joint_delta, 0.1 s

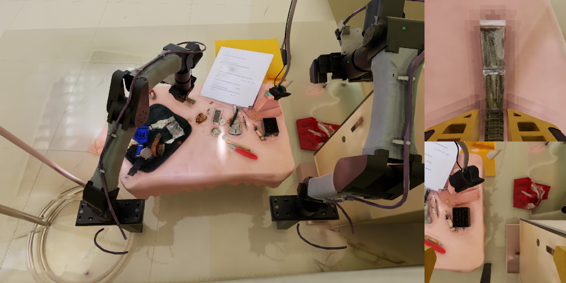R joints -12 78 99 -84 -5 -12, 276 -354 319, 46 0 -89, 1 -100 1, 93. L joints -29 145 126 -67 -9 -90, 453 90 24, 13 10 -99, 88 -48 7, 17. Camera -187 -27 835, 47 1 -88, -2 -100 -2

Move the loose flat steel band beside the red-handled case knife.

L473374412509503533495
